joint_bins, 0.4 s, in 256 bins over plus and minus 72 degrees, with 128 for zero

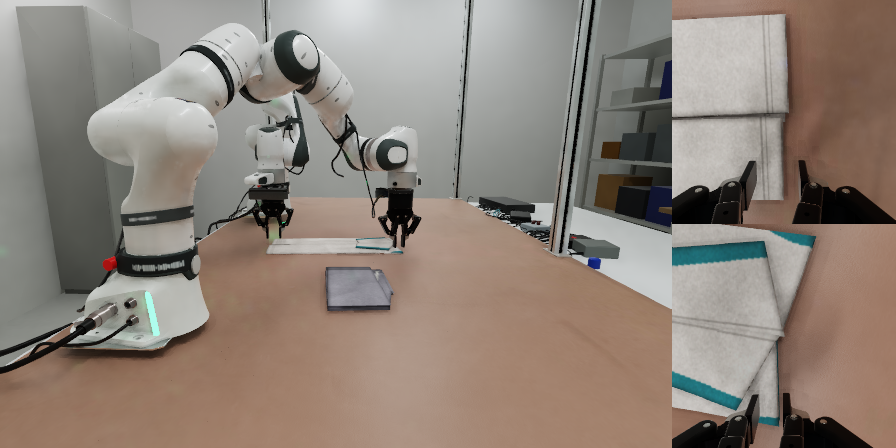R joints 61 50 -17 -83 17 130 -63, 485 -3 29, 0 -1 -100, 98 21 0, 25. L joints -82 15 1 -146 3 162 3, 73 83 30, 1 -1 -100, -100 -6 -1, 39. Camera 331 -1159 340, -4 98 -21, 100 4 0

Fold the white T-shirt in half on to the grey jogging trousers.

128 128 128 129 128 127 128 0 128 128 128 128 128 128 127 0
